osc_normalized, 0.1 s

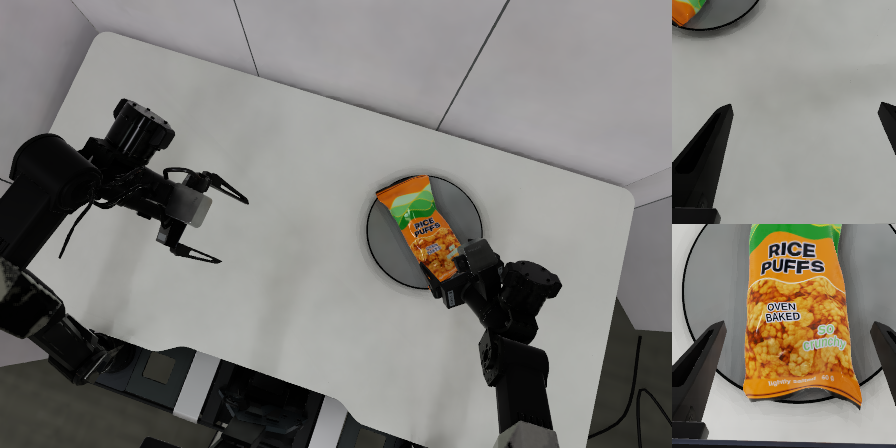R 385 -239 89, 54 53 -66, 69 -72 -2, 95. L 291 113 208, -4 -77 -64, -100 5 0, 95. Camera 236 -80 844, 18 6 -98, 33 -95 0

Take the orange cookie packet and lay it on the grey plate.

[-0.009, -0.009, 0.028, 0.000, 0.000, 0.000, -1.00, 0.000, 0.000, 0.000, 0.000, 0.000, 0.000, -1.00]
